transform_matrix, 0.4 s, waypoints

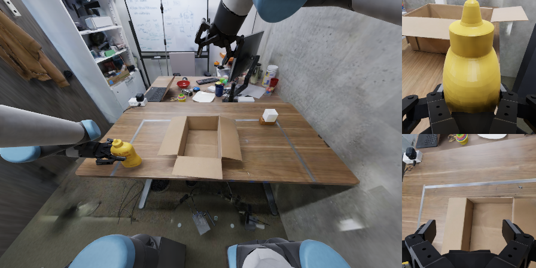R 532 -8 487, 43 31 -85, 6 -95 -32, 85. L 366 405 134, 16 -89 -42, -98 -18 0, 54. Camera 32 17 615, 69 3 -72, 2 -100 -2
right matrix: 0.902 0.062 0.426 0.532 -0.084 -0.946 0.314 -0.008 0.423 -0.319 -0.848 0.487; gripper: 0.085
left matrix: 0.078 -0.984 0.162 0.366 -0.412 -0.180 -0.893 0.405 0.908 0.003 -0.419 0.134; gripper: 0.054

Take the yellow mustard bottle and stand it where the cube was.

right matrix: 0.903 0.062 0.426 0.532 -0.083 -0.946 0.314 -0.008 0.422 -0.319 -0.849 0.487
left matrix: 0.067 -0.985 0.158 0.366 -0.413 -0.172 -0.895 0.405 0.908 -0.005 -0.418 0.104; gripper: 0.014
